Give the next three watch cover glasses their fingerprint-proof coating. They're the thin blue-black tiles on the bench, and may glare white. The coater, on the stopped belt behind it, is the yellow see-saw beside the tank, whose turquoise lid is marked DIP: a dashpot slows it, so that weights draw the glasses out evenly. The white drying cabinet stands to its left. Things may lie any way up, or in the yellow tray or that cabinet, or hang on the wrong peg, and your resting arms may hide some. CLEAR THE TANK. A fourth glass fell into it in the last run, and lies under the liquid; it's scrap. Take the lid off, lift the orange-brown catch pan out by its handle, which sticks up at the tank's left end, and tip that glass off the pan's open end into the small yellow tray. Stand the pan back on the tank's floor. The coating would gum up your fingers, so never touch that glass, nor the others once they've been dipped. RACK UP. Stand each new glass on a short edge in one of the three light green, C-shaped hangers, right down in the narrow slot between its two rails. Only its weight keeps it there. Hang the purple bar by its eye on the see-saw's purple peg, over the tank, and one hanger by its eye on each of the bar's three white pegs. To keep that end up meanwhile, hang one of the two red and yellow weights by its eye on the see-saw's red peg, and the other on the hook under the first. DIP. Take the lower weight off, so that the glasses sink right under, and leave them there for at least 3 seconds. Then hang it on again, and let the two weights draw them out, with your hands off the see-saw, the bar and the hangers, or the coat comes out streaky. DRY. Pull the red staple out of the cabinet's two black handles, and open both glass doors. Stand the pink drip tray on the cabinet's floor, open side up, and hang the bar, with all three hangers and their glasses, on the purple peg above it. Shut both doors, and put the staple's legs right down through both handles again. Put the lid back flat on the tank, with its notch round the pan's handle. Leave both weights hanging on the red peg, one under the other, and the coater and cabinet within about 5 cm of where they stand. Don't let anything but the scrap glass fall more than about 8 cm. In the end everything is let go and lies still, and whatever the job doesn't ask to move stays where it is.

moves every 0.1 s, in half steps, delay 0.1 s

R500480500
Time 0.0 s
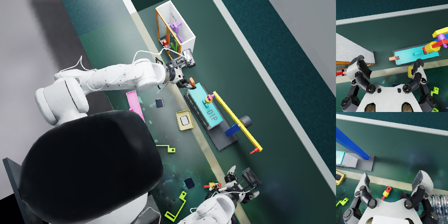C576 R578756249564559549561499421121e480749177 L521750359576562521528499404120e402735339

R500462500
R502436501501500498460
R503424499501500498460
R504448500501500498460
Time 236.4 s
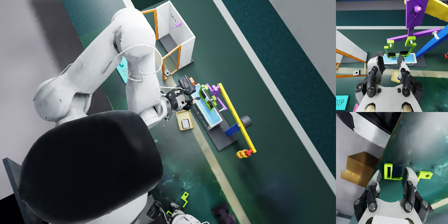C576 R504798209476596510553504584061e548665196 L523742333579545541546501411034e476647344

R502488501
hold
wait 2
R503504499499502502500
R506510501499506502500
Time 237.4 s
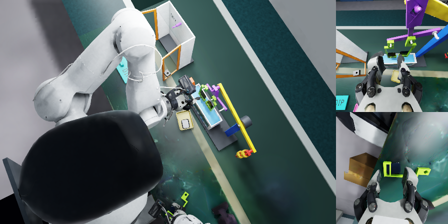C576 R505798209476596511558505581061e547663194 L523742333579545541546501411034e476647344

R504516502
R501512503
R500508504
R501506503
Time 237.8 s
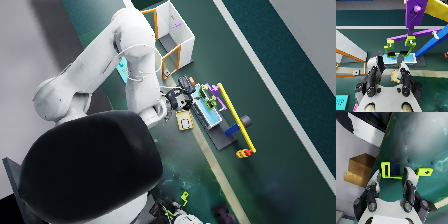C576 R506800209475596512559505581061e548666194 L523742333579545541546501411034e476647344

R502506501
R502508501
R504508500
R505508498
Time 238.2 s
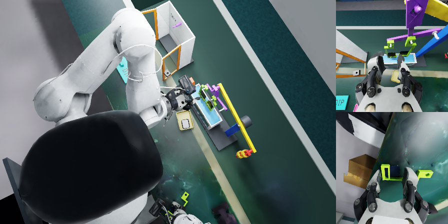C576 R505801210475596513559505581061e548667194 L523742333579545541546501411034e476647344

R503506499
R502506501
R502506501
R502508501
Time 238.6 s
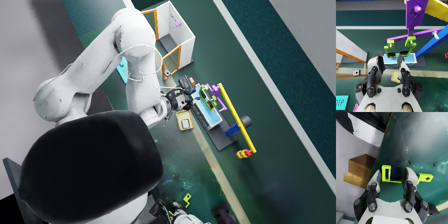C576 R505802209475596512559505581061e548668194 L523742333579545541546501411034e476647344

R500500500
hold
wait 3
R500502500500500500494
R500500500500500500494
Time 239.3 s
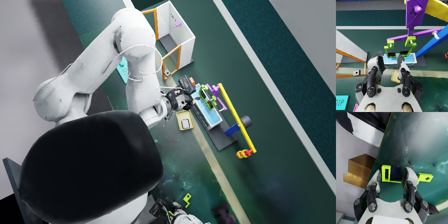C576 R505802209475596512559505581061e548668194 L523742333579545541546501411034e476647344

R498500499499500502488
R499500497499500502488
R499498497499500502488
R499498497500500500488
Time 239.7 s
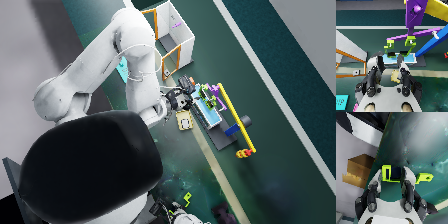C576 R506802210475596513559504581051e548668194 L523742333579545541546501411034e476647344

R499498497498500499494
R499500497498500499488
R501500498499500502494
R503500499500500500490
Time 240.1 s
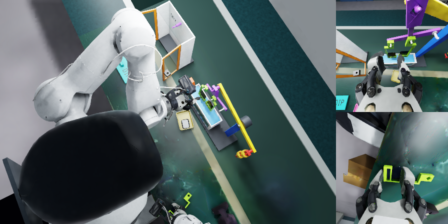C576 R505801210475596513559505581046e548667194 L523742333579545541546501411034e476647344

R503502499500500500494
R503502499500500500492
R503502499500500500494
R503502499500500500504
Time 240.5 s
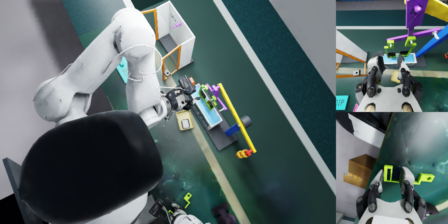C576 R505801209475596512559505581045e548667194 L523742333579545541546501411034e476647344

hold
hold
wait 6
R504500500498500499514 L478520510498504504500
R504498500498500499510 L459538518494508508500
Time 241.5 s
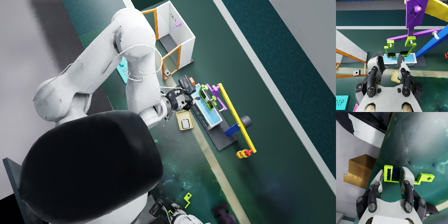C576 R505801209475596512559505581045e548667194 L523742333580545540545501410034e476647344

R505484502498504499489 L440552525492506512500
R510472507497508497488 L439550523495506511500
R506464505496508498489 L438550520495508511500
R503476503 L460532515497504507500
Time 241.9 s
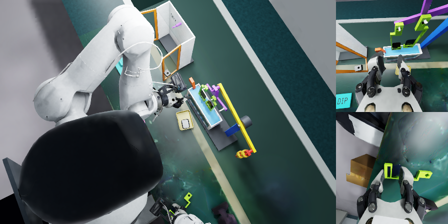C576 R506798210476596511562506578040e547664194 L513750337579551533538499408034e475650348

R506490505494512499500 L457532513498502508500
R508496506489520499500 L448538507496506509500
R509496513490520498500 L434546509495506511500
R507498510494512499500 L455530508497502507500e485526528
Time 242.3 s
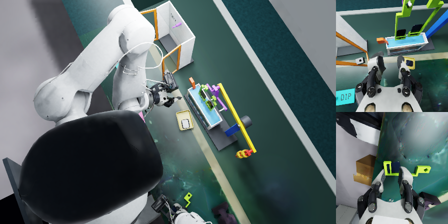C576 R507796210478597508570510571037e547661193 L504757339578556528534499406034e474653351

R505498509494512499500 L452530504498502508500e481532533
R507498508490518498500 L443534500497504507500
R510498511490522498500 L432542500498504510500
R507500510494514499500 L453530503499502506500
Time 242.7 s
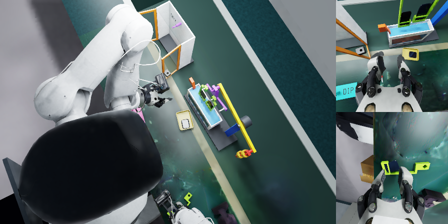C576 R508795212480598504578514561037e547661192 L494763339576560524531499405034e471660356

R507500510494512499500 L453526496498502505500e467540538
R507500508489518499500 L442530491498502505500e453550549
R510498511487520499500 L427538495497500507500
R507498510494512499500 L450526495498500505500
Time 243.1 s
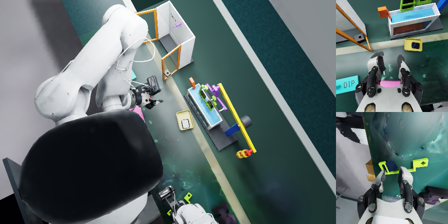C576 R510795213481598500585517550037e547662192 L484769338574563521529498404034e466668361

R506500511494512499500e502508492 L451524493499500506500e454540534
R507500508490520498500e502510492 L442528487499500506500e436550543
R509498513490522498500 L428534489497498507500
R507500510494512499500 L454522490
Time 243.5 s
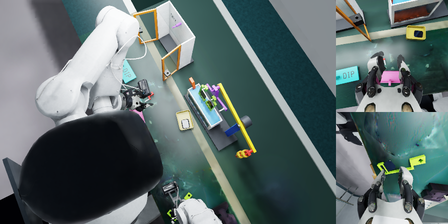C576 R511795215482598495591519537037e547663192 L473774336572566520528498404034e458677367

R508500510494512499500 L452524494500500504500e440536525
R507500508490518498500 L443528489500500504500e423544529
R512500512490522498500 L428534489498498508500
R507500510494514499500 L451524491498498505500
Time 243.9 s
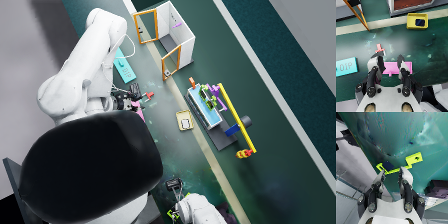C576 R512794216482598491595520525037e547664193 L463778333571568518527498404034e447685372

R508500510495512498500 L454522490498500504500e442528511
R507498508490518498500 L444526488498500504500e429532511
R510498511490520498500 L429532492498498508500
R508500510494514499500 L451522491
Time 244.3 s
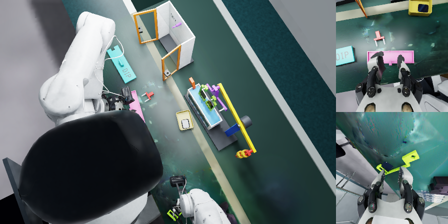C576 R514794217481597487597520512037e548665194 L452783331569571517527497404034e437691373

R510500511490518498500 L479510497e455506506
R514498513484528497500 L496502500e449494510
R515498520484532497500e504524502 L497500507
R515500520484534497500e504526502
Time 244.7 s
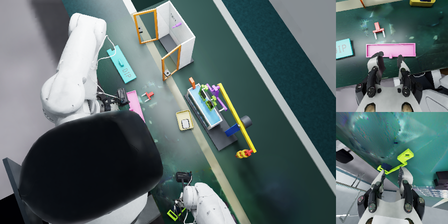C576 R516793219480596481598519493037e548667195 L448785330568572516526497404034e429693374

R513500519484534497500 Le468494503
R516500518482532496500 Le459494503
R516500518482532496500 L498502505
R516500518484534497500
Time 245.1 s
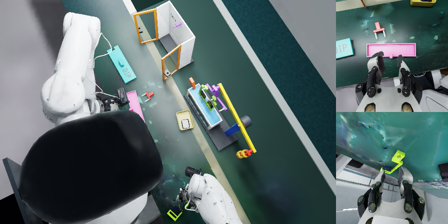C576 R519793222477594473593513467037e549671197 L448785330567572517527498404034e425692375

R514500517486530498500
R513500515486526498500 Le462492502
R511500514490522498500e502520501 Le457492502
R511500514490520498500e501520498 L498500505
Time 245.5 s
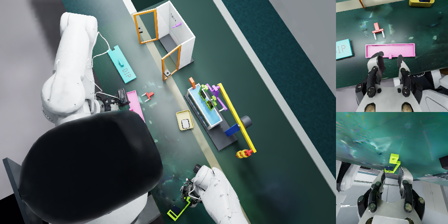C576 R521793225472591468584507447037e549674200 L448785330568572516526497404034e423692375

R509498513487522499500
R509500513489522499500
R505500509496512498500
Le480496500
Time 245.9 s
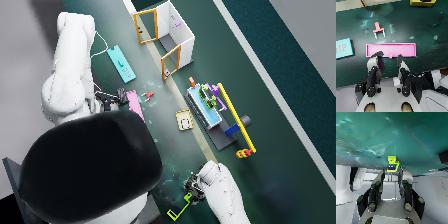C576 R523793227469588466576501435037e549677200 L448785330568572517527497404034e421692375

Le485498500
hold
hold
hold
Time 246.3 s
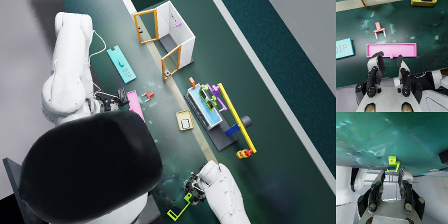C576 R523793228469589466575501434037e549678200 L448785330567572517527498404034e419691375

hold
hold
hold
R502514501498502499500
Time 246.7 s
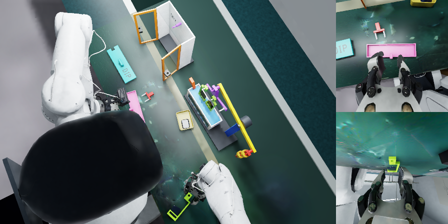C576 R523793228469589466575501434037e549678200 L448785330568572517527498404034e419691375

R504522502
R504522502500502500500
R502518501
R500518500
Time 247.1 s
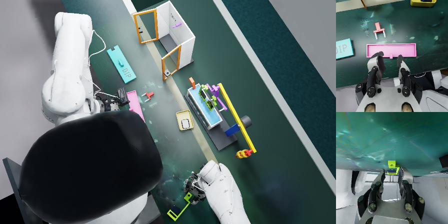C576 R524796228468589466574501433037e549680201 L448785330568572517527498404034e419691375

R500516500
R500514500
R502516501
R500514500
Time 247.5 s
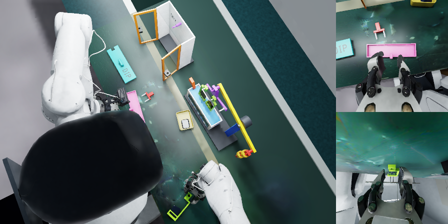C576 R524799228468589466574501433037e549682202 L448785330568572517527498404034e419691375

R500508500500500500464
R500504500500500500464
R502502501500500500477
R500502500500500500482
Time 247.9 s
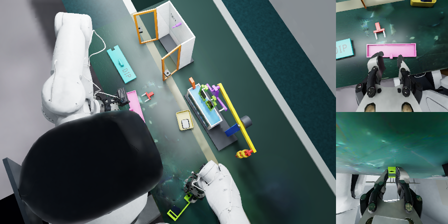C576 R523800228468589466574501432019e549683201 L448785330568572517527498404034e419691375

R500502500500500500482
R502502501500500500482
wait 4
R500482500511500490490
R499462497523500480490
R495444496529500476490
R492440494529500476490
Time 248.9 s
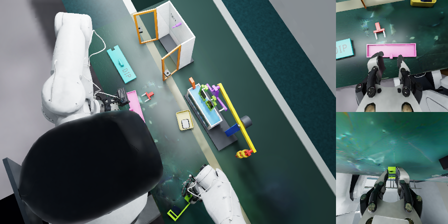C576 R524796228477594476573500432019e549678194 L448785330568572517527498404034e419691375

R491440496529500476490
R491440500527500475490
R500440533527504475490
R506442564526506477490
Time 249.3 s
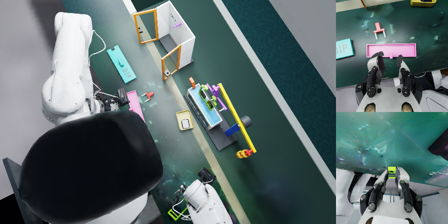C576 R523784229496600495573500432019e546671177 L448785330568572517527498404034e419691375

R516442586527508475490
R516442591527508475490
R512452580524506480490
R510460569519504482490
